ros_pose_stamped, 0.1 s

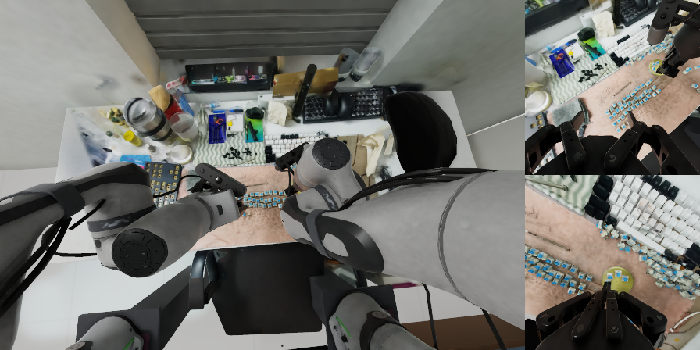R 410 -230 31, -4 -4 -100, 46 -89 2, 3. L 398 9 121, 33 -24 -91, -58 -82 1, 88. Camera 320 -65 714, 21 -5 -98, -7 -100 4
right_pose: {position: {x: 0.4099, y: -0.2301, z: 0.0313}, orientation: {x: 0.971, y: 0.237, z: -0.026, w: 0.017}}
right_gripper: {position: 0.0029}
left_pose: {position: {x: 0.3982, y: 0.0093, z: 0.1215}, orientation: {x: 0.933, y: -0.295, z: 0.197, w: 0.066}}
left_gripper: {position: 0.0883}

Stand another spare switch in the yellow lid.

right_pose: {position: {x: 0.4099, y: -0.2294, z: 0.0369}, orientation: {x: 0.971, y: 0.238, z: -0.025, w: 0.016}}
right_gripper: {position: 0.0183}
left_pose: {position: {x: 0.3983, y: 0.0091, z: 0.1215}, orientation: {x: 0.933, y: -0.295, z: 0.197, w: 0.066}}
left_gripper: {position: 0.0884}
